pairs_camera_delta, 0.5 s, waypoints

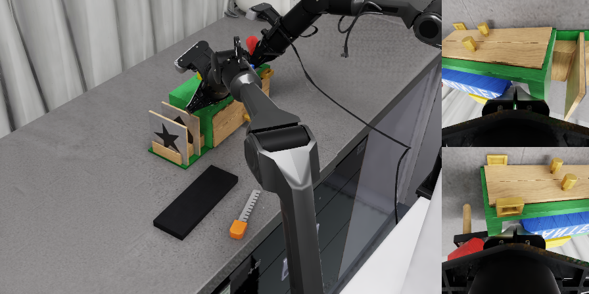R 77 -201 1334, -61 53 59, -46 36 -81, 0. L -24 -115 1231, -19 16 97, -72 65 -25, 0. Camera 806, 0 -78 -63

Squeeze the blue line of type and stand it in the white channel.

R: position x=+4 y=-1 z=+7 rotation rx=+0.8 ry=+1.2 rz=-0.6 | L: position x=-5 y=+7 z=-3 rotation rx=-1.6 ry=-0.8 rz=+0.2
